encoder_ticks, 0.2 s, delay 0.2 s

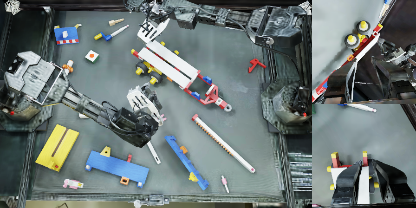R joints -25 29 -13 -5 54 15, 241 33 94, 21 27 -94, 81 -59 1, 19. L joints -21 30 0 55 89 112, 25 24 111, 87 -3 -49, 44 50 75, 30. Camera -362 5 993, 35 0 -93, 1 -100 0
1766,2380,1895,1989,2664,2214,19,1811,2395,2047,2673,3060,3326,30

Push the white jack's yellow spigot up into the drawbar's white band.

1780,2242,2043,2007,2617,2171,19,1731,2231,2190,2633,3006,3320,31
